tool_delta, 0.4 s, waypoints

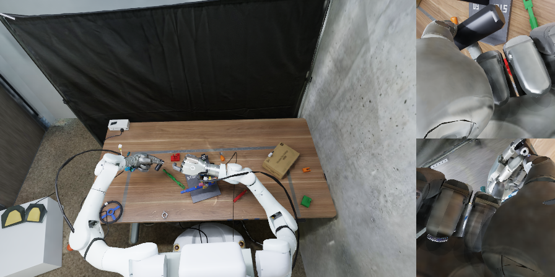R -158 1068 564, -52 58 62, 75 66 2, 37, tips -44 -142 232, -41 -187 234, -13 -144 130, 6 -146 130, 25 -150 123. L -276 1138 616, 91 39 -15, -26 80 54, 21, tips -34 147 234, -35 177 234, -12 143 138, 9 144 134, 28 149 125. Camera 1391, -1 83 56, 100 2 0

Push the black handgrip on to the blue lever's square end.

R473453496507491500502t500500500i500501500 L486465509518495505479t500500500i500500500r500500500l500500500
